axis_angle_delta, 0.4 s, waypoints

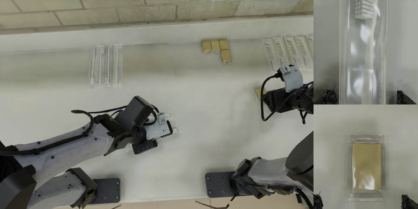R 262 -384 63, 49 10 -87, 21 -98 1, 62. L 158 28 16, 11 -41 -91, -97 -26 0, 47. Camera -12 7 702, 39 0 -92, -5 -100 -2

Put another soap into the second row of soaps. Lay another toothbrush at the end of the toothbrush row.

right position: 2.4 0.0 -4.2; rotation: 0.30 -0.17 -0.94 0.9
left position: 0.0 0.0 0.0; gripper: 4.9
